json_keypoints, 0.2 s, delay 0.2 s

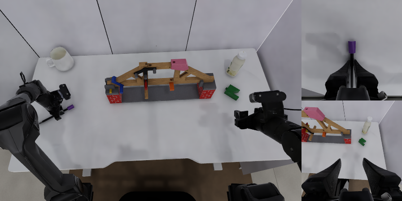R 235 -273 260, 63 9 -77, 13 -99 -1, 60. L 340 460 16, 1 -3 -100, -85 -52 0, 10. Camera -5 23 834, 44 2 -90, 1 -100 -2
{"right": {"points": [160.2, -284.2, 352.4, 230.2, -233.7, 260.0, 240.5, -312.6, 259.0]}, "left": {"points": [338.1, 463.8, 135.5, 327.1, 452.7, 15.6, 352.5, 468.2, 15.6]}}

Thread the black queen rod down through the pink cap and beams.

{"right": {"points": [160.2, -284.4, 352.5, 230.3, -233.9, 260.1, 240.5, -312.8, 259.0]}, "left": {"points": [338.0, 462.8, 148.9, 331.8, 454.2, 28.9, 348.9, 464.6, 29.0]}}
